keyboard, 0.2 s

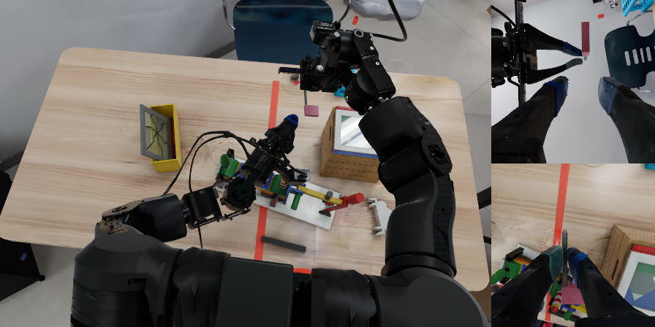R 131 640 451, -18 94 30, 98 17 4, 4. L 93 646 368, 55 0 84, -22 96 15, 29. Camera 863, 0 92 39, 100 0 0

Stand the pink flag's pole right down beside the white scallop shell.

R> a6 r2 w3 i1 x4 L> x1
